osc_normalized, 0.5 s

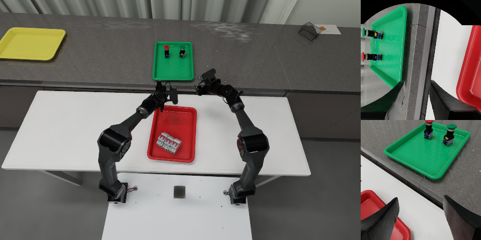R 515 -111 215, 66 50 -56, 61 -80 0, 62. L 497 85 169, 77 -17 -61, -63 -9 -77, 37. Camera -140 9 1001, 48 -1 -87, 1 -100 2

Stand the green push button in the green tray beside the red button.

done
